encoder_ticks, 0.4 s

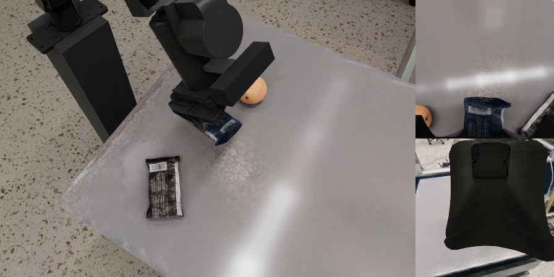R joints -3 116 98 -41 -5 -4, 476 -18 94, 53 5 -85, 5 -100 -3, 46. Camera 658 -235 556, -30 35 -89, 75 66 1
2010,3366,3164,1585,1996,1997,46

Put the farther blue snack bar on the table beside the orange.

2075,3319,2962,1788,2036,2046,1
